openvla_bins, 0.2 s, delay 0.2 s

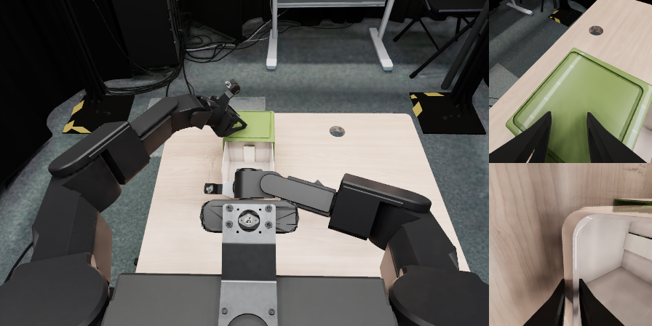R 14 80 962, 4 17 98, 3 -98 17, 14. L -14 -115 1015, 68 8 73, 51 66 -55, 37. Camera 846, -3 -64 -77

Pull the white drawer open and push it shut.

128 129 128 128 128 128 0 128 128 128 128 128 128 97
